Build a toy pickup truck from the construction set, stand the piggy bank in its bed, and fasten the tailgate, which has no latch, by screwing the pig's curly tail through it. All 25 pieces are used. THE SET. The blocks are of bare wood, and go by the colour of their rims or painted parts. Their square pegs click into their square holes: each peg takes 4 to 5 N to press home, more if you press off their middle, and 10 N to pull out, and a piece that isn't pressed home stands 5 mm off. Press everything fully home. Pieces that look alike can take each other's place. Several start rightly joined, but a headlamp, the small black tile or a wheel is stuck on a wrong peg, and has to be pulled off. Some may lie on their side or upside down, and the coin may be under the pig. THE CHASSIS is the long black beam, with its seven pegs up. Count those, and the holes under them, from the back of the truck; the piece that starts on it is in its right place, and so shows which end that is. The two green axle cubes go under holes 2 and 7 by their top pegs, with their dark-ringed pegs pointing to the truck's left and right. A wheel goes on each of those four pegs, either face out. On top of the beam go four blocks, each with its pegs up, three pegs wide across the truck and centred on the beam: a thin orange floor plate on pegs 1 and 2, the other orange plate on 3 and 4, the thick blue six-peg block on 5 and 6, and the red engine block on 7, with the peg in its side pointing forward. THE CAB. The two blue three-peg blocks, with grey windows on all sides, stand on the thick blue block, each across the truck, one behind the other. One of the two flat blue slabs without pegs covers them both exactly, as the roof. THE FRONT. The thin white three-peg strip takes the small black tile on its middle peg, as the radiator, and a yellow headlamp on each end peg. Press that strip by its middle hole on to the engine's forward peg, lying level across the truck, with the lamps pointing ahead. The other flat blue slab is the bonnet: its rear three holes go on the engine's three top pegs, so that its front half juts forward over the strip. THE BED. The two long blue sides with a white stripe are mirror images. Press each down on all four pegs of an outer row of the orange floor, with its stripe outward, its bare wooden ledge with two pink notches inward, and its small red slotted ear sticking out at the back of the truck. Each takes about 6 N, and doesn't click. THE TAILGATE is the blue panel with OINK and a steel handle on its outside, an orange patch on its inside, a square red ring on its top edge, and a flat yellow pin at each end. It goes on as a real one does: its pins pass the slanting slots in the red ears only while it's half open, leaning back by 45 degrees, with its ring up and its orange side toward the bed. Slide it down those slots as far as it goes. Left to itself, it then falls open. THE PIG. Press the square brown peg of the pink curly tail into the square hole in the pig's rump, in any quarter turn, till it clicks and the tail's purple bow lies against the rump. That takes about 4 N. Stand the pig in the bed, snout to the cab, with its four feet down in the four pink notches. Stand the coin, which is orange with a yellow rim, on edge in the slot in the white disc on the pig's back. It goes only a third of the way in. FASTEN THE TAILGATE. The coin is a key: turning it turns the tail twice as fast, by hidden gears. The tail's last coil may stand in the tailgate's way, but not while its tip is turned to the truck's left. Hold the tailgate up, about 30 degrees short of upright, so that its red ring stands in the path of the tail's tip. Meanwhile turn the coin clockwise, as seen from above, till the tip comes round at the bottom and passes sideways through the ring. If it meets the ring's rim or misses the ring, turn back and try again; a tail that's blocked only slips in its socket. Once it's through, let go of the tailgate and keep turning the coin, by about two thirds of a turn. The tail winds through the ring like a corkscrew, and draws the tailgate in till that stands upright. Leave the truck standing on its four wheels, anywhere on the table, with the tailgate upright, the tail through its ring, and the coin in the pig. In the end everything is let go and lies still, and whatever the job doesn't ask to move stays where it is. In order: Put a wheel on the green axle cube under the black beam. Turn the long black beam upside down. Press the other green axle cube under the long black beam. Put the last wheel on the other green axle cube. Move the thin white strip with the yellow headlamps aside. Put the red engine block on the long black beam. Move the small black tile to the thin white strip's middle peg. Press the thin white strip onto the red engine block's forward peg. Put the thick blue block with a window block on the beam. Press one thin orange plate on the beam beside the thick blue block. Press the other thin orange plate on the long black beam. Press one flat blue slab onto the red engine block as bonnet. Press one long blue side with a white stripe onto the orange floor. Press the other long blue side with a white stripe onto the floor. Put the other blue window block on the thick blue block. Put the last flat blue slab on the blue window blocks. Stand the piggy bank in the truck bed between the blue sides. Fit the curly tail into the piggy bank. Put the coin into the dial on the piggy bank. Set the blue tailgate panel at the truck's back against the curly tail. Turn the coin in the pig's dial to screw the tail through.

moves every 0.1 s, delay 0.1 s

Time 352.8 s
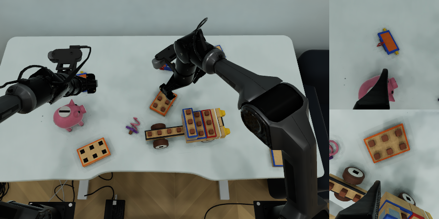C566 R516681347496600502572502569099 L437666344491582556599503513077

R475525502498482499500 L485496492499495500500
R478523501498484499500 L493499496499497500500
R483521499499487499500 L496500497
R486519498499490499500 L497499498
